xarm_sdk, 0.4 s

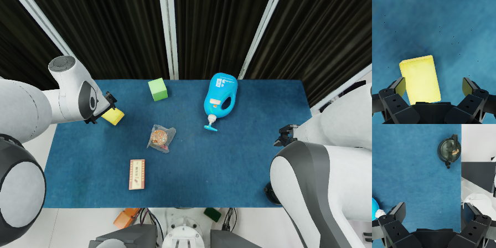R 330 -248 301, 0 1 -100, -100 -2 0, 85. L 529 369 79, 1 3 -100, -76 65 1, 85. Camera 193 1 835, 39 3 -92, 7 -100 0
right.set_servo_cartesian([330.1, -248.0, 301.4, -180.0, 0.3, -88.9])
right.set_gripper_position(849)
left.set_servo_cartesian([529.3, 369.1, 79.0, 179.2, 1.6, -130.2])
left.set_gripper_position(846)

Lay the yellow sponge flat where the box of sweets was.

left.set_servo_cartesian([559.1, 372.5, 62.5, 180.0, -0.2, -121.7])
